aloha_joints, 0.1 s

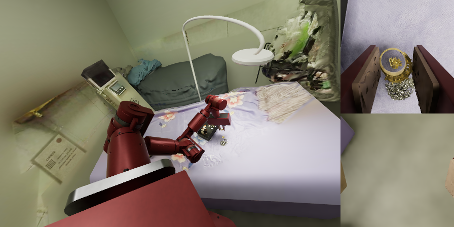R joints 119 -77 -85 -77 19 53 -9, 518 -402 -19, 52 2 -85, 0 -100 -2, 74. L joints 30 87 -97 -71 -3 100 -32, 554 513 85, 14 -6 -99, 63 -77 14, 21. Base. Head 68 56. Camera 232 67 804, 8 78 -63, 85 -37 -36
[0.528, 1.519, -1.697, -1.234, -0.047, 1.751, -0.565, 0.29, 2.071, -1.342, -1.486, -1.342, 0.327, 0.924, -0.164, 1.00, 0.000, 0.000, 0.000, 1.181, 0.976]

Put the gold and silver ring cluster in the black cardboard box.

[0.492, 1.455, -1.700, -1.154, -0.091, 1.727, -0.465, 0.00, 2.071, -1.342, -1.486, -1.342, 0.327, 0.924, -0.164, 1.00, 0.000, 0.000, 0.000, 1.178, 0.976]
